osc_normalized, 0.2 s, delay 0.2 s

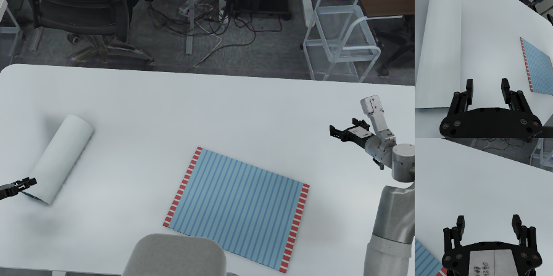R 561 -432 203, 75 30 -59, 38 -93 1, 70. L 342 497 139, 66 -62 -43, -25 -72 65, 41. Camera -34 -47 1176, 48 2 -88, 6 -100 1

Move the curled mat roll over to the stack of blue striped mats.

[0.000, 0.000, 0.000, 0.000, 0.000, 0.000, -1.00, -0.053, 0.021, -0.115, -0.037, 0.008, 0.004, -0.06]
